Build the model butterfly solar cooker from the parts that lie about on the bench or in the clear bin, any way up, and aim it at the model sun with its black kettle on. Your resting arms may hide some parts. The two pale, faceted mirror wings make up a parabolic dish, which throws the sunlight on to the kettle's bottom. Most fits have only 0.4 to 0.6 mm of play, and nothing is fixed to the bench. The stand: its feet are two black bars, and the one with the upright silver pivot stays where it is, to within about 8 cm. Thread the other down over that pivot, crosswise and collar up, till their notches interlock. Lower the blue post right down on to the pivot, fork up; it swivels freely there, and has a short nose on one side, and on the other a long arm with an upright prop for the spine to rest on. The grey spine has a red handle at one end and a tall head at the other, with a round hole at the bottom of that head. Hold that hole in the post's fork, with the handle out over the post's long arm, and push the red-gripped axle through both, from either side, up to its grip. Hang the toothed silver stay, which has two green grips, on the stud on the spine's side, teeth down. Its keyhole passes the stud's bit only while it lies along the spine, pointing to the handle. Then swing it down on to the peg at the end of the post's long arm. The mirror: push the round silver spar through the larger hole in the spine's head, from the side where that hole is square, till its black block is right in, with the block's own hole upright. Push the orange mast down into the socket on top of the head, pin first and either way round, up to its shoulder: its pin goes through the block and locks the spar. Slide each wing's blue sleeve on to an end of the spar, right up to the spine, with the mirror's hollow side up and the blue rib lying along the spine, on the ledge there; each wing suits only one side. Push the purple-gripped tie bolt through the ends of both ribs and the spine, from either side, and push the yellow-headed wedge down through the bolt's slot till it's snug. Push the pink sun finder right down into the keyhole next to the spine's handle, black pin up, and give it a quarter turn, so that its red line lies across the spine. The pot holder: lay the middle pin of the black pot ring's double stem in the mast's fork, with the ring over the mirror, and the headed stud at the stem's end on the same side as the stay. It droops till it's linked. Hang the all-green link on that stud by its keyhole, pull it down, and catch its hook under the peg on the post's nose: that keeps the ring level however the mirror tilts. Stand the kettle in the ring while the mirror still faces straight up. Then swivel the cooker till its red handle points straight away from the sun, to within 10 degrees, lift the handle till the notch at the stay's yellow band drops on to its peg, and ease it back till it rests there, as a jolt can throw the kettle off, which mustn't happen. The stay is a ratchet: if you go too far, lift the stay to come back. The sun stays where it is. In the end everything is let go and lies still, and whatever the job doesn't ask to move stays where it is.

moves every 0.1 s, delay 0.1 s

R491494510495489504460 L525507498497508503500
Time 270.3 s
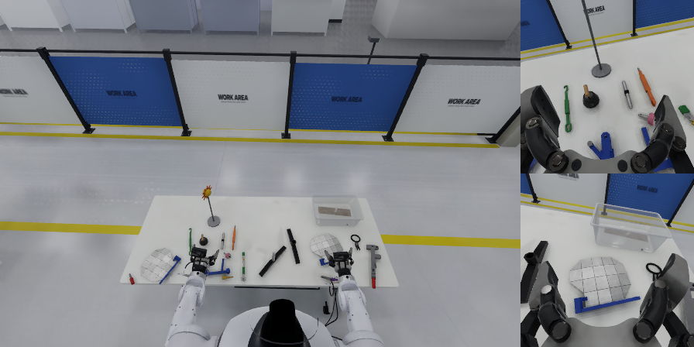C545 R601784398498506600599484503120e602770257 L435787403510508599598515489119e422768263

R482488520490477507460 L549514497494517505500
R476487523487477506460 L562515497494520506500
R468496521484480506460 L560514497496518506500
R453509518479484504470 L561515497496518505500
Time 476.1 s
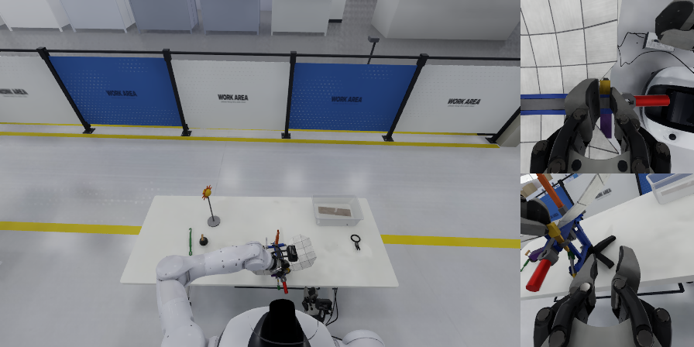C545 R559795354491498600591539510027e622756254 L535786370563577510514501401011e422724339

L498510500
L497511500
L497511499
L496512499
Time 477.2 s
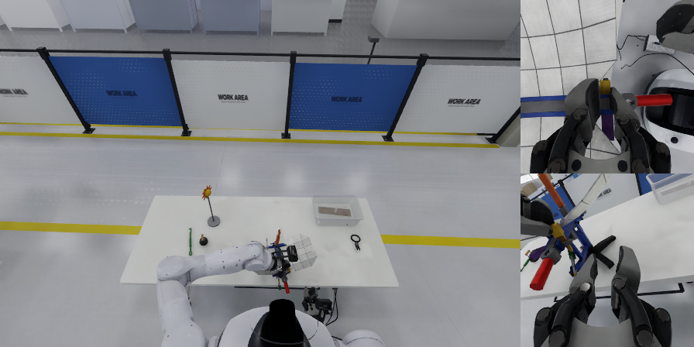C545 R559795354491498600591539510027e622756254 L536787370564576510513502401012e422725339

L499501500500500500509
hold
hold
hold
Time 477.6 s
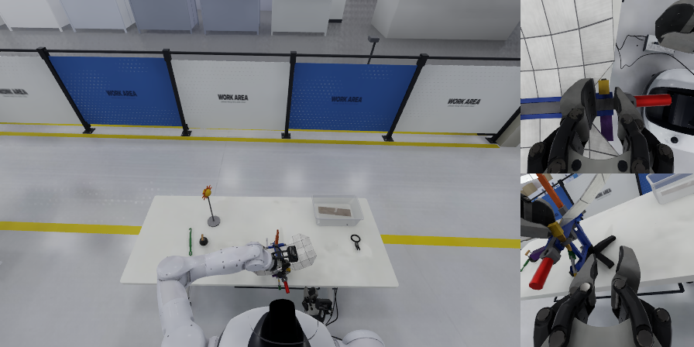C545 R559795354491498600591539510027e622756254 L536787370564576510513502401021e422725339

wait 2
L493493500
L487486498
L487481498
L490481498
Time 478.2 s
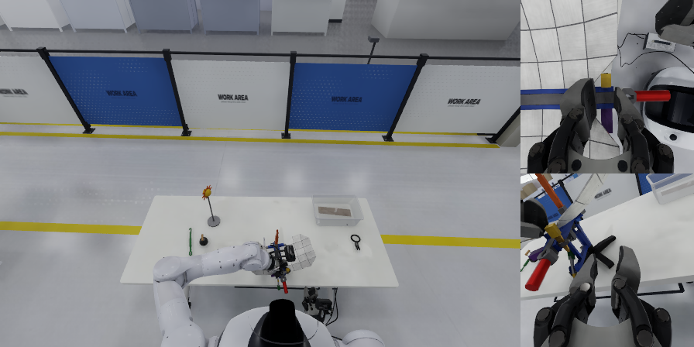C545 R559795354491498600591539510027e622756254 L532784370564576510514501401021e419723338

L480477514501501497500
L469471530503502495500
L458469535509503489500
L455470527512505483500
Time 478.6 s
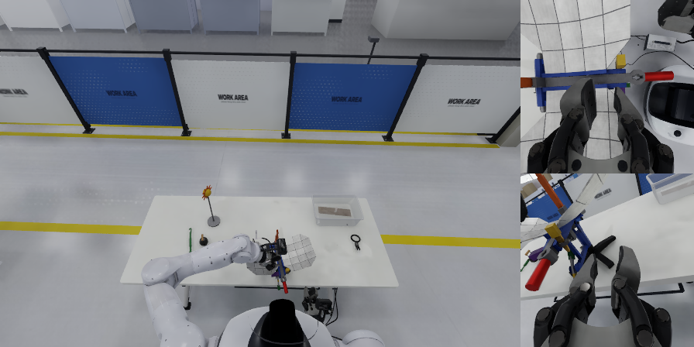C545 R559795354491498600591539510027e622756254 L523775376569572510510504401021e411720333

L447477518515505484500e458505456
L443480515519505485500e462506454
L439487512521504490500
L435494512521502495500
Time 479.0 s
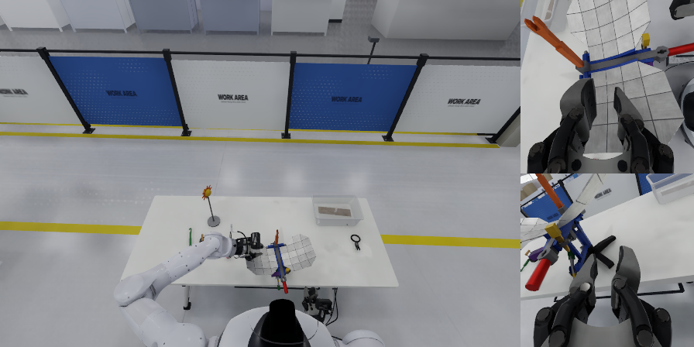C545 R559795354491498600591539510027e622756254 L503766384584551518504528404021e395720318

L435505512522498501500
L436516512523494506500
L447531507521490511500
L456542504519487514500
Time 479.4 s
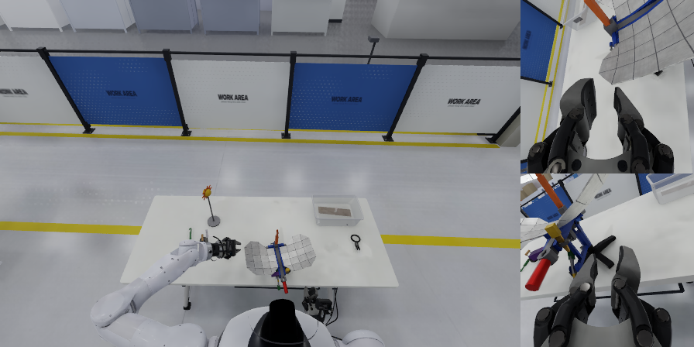C545 R559795354491498600591539510027e622756254 L477769391581544539506560420021e386717303

L470550501515485517500
L478553501513483518500
L490552498511482517500
L496553497509481517500
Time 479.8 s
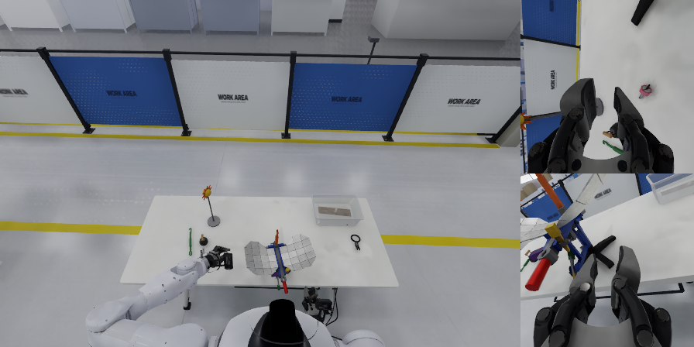C545 R559795354491498600591539510027e622756254 L462788395555549568505580440021e385719298

L503553497507481517500e520544516
L506554498506480517500e529554519
L507553498505480516500
L509551498504481515500
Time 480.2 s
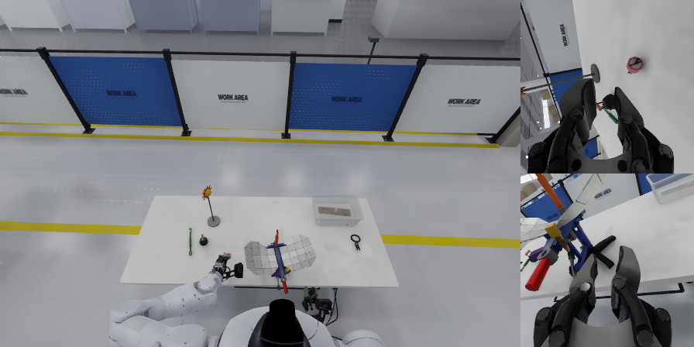C545 R559795354491498600591539510027e622756254 L458808396516548586498587451021e393735304

L510538499503486511500
L511527499501491507500
L506513501500496503500
L505504500
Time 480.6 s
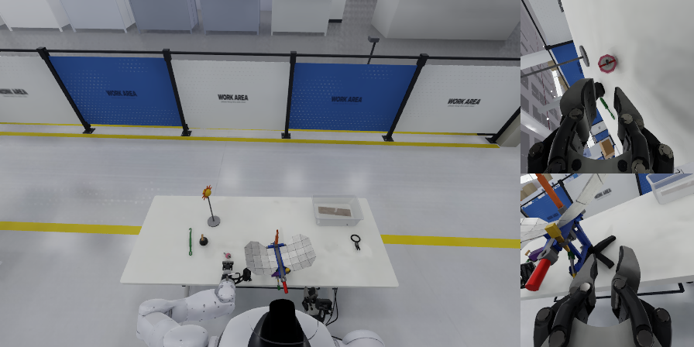C545 R559795354491498600591539510027e622756254 L459822396493545589494589454021e406749310

L503500500
L503500500
L503500500
L503500500
L502500500
hold
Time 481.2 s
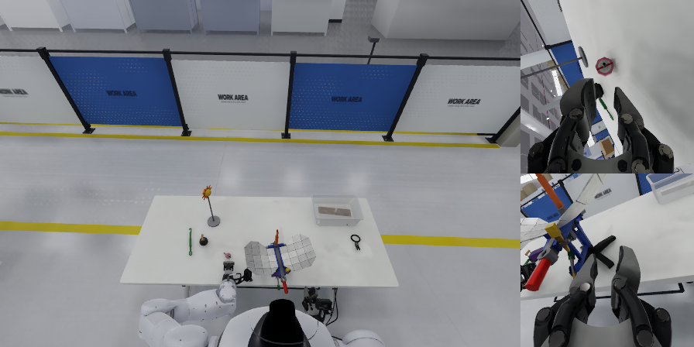C545 R559795354491498600591539510027e622756254 L460822396493545589494589454021e408750311

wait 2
L501504510
L501508520501500499500
L499507524
L498506521
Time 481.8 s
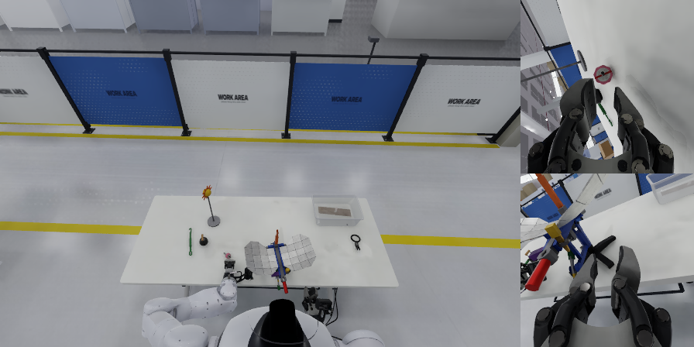C545 R559795354491498600591539510027e622756254 L461825400494546589494589454021e410751312

L499504516
L499502513
L499501509
L499500506
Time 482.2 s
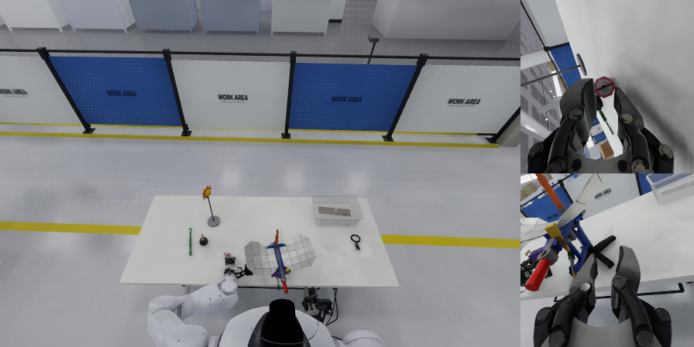C545 R559795354491498600591539510027e622756254 L461827405493545589494589454021e413752314

L499499503501500500479
L499499502501500500479
L499499502501500500489
hold
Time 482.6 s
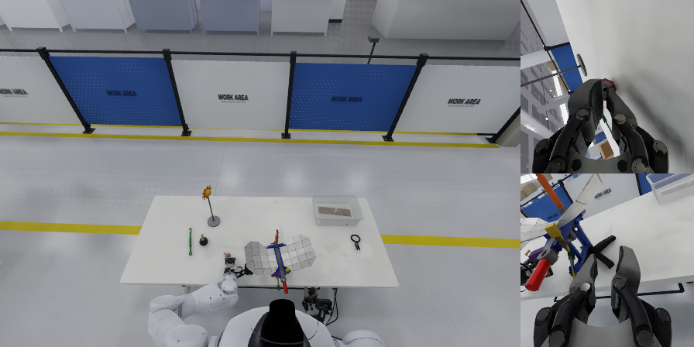C545 R559795354491498600591539510027e622756254 L461827406493545589495589455003e413752314

hold
hold
L500489501
L500479500
L499476501
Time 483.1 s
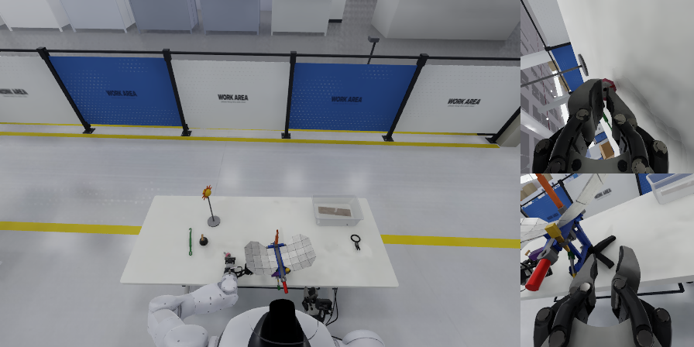C545 R559795354491498600591539510027e622756254 L461825406493545589494589455003e412752314

L498479501
L498485501
L498489501
L498495501
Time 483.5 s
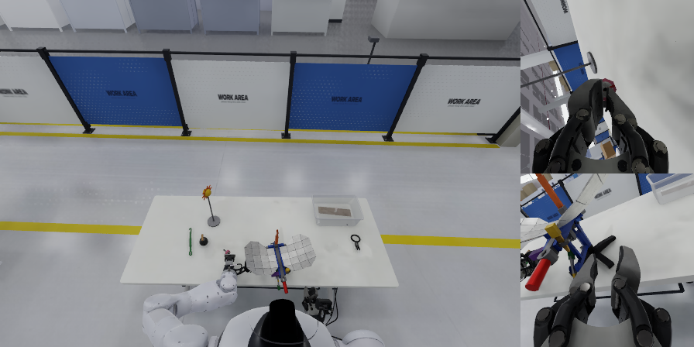C545 R559795354491498600591539510027e622756254 L461818406494544589494589455003e409749314

L498498501
hold
hold
hold
hold
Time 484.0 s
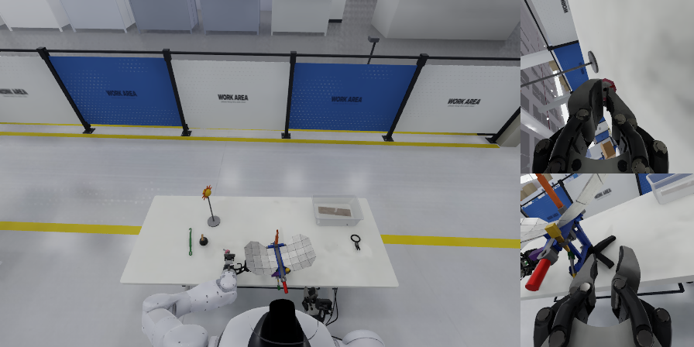C545 R559795354491498600591539510027e622756254 L461817407494544589494589455003e408748314

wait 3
L488486519501507494498
L476472538503513487498
L467454547505514484498
L474449542504516482498
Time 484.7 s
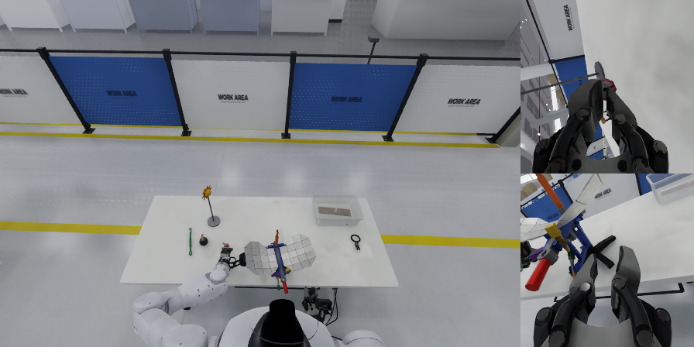C545 R559795354491498600591539510027e622756254 L458811415512543589501590457003e402742313

L492443530501515481498
L503440520499513482498
L524440506497513484498
L533444496495511486498
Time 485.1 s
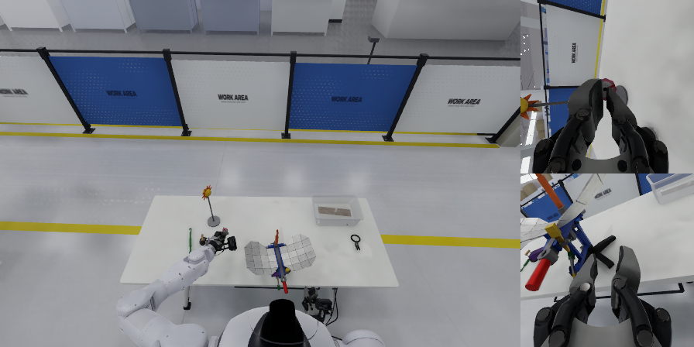C545 R559795354491498600591539510027e622756254 L458789425542537583516587453003e395732311

L544449485493510487498e495492497
L547454480492509489498e497496498
L550462473490509491498
L551467469490509493498
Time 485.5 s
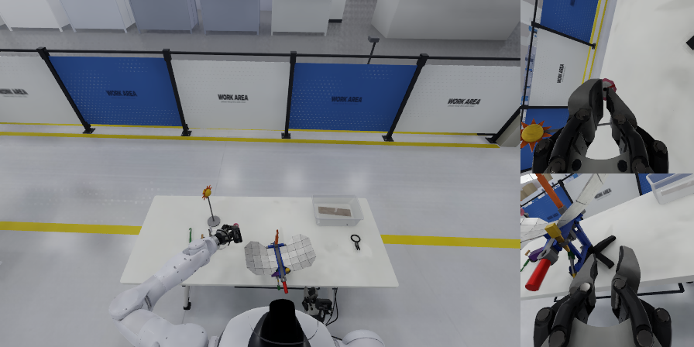C545 R559795354491498600591539510027e622756254 L475771418559538571523577440003e393728311

L553470466489509494498
L554475463488509494498
L556481459486510496498
L555486457485511497498
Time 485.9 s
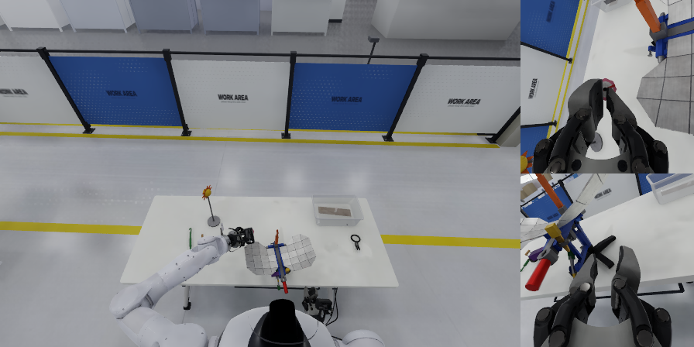C545 R559795354491498600591539510027e622756254 L495761404570545556520562424003e395727314

L554491455483512499498e518510520
L551498453481513500498e522512522
L549506452479514502498
L545514452478515504498
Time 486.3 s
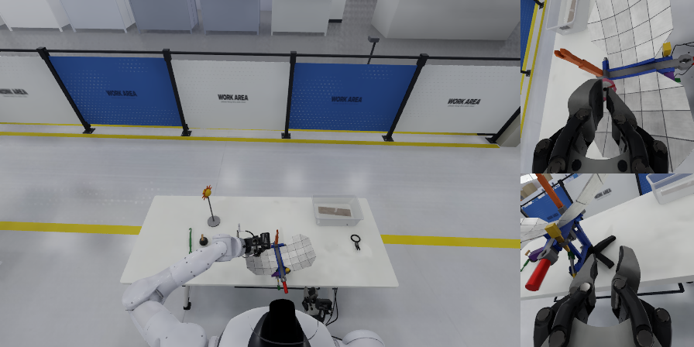C545 R559795354491498600591539510027e622756254 L514760384577557529506538408003e402730322

L538521456478515506498
L532527458478515507498
L523528469483512507498
L516526478487509506498
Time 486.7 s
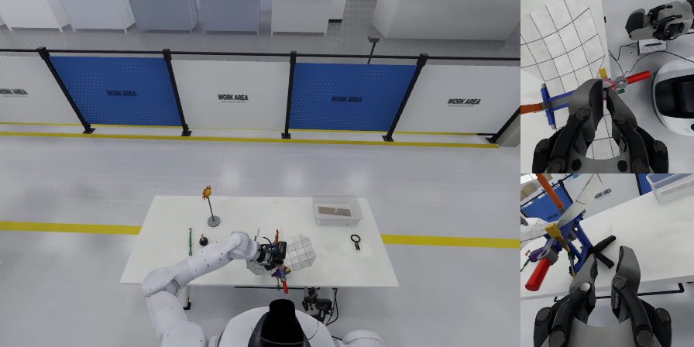C545 R559795354491498600591539510027e622756254 L528768366573568493484507402003e413731331

L508519489493504503498
L504513497
L501507499
L501504498
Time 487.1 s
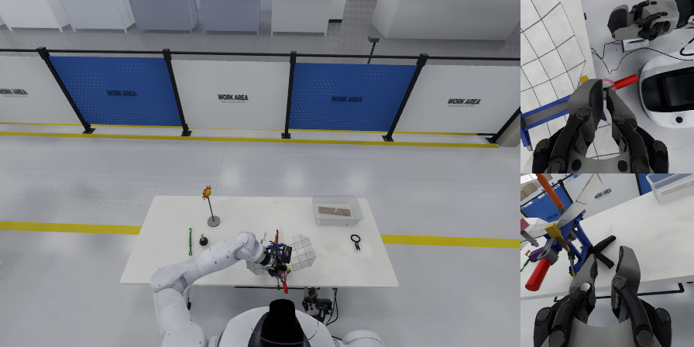C545 R559795354491498600591539510027e622756254 L531774362570569484479499402003e418733334

L501502499
L501502499
L501502499
L500502499
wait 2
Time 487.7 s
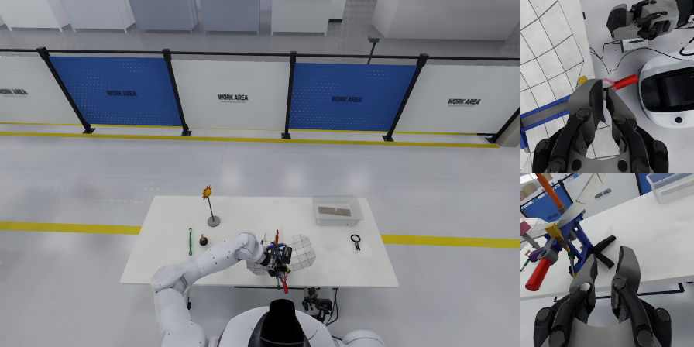C545 R559795354491498600591539510027e622756254 L531775362570569483479498402003e418733334

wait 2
L500503500501501500498
L500506500501502501498
L500506499
L501506500
L500507500
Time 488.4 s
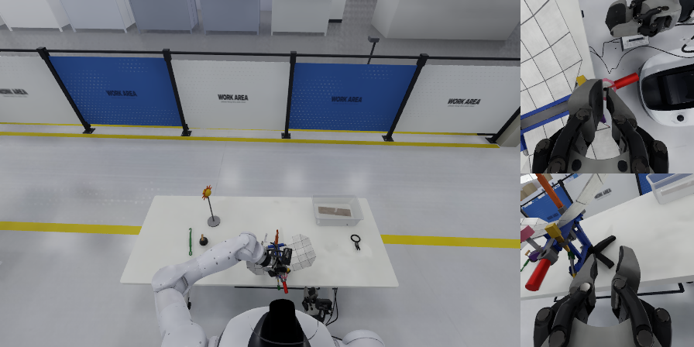C545 R559795354491498600591539510027e622756254 L531777362569570483477499403003e419734334

L500506499
L500506499
L500507500
L500507500e500496502
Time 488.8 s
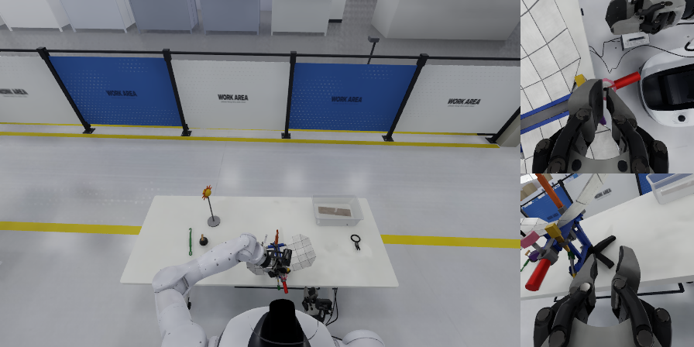C545 R559795354491498600591539510027e622756254 L531780362569570483477499403003e419734333

L501506500e499495502
L499507501
L499506500
L500506500
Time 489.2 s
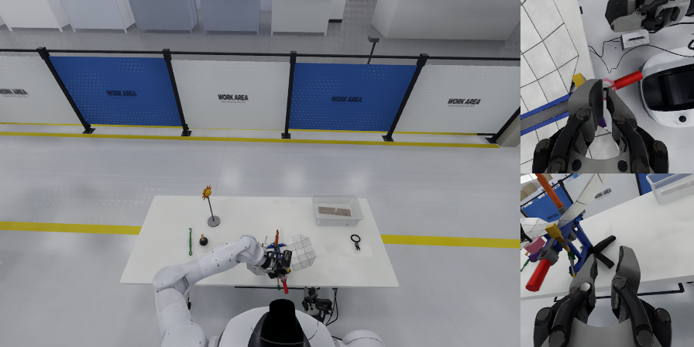C545 R559795354491498600591539510027e622756254 L531782362569570483477499403003e419734334

L500507500
L500506500
L500505500
L500504500
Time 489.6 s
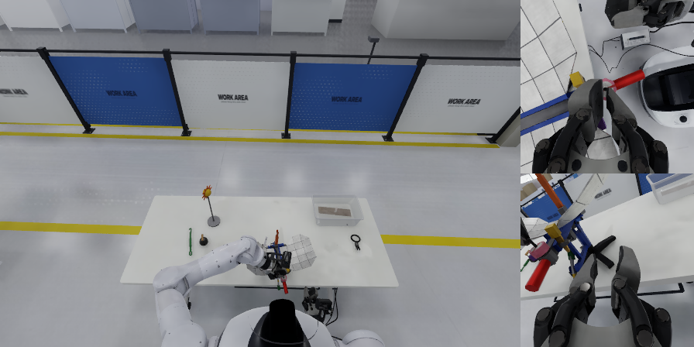C545 R559795354491498600591539510027e622756254 L531785362569570483477499403003e419735333

L500503500e499495502
Le499494503
hold
hold
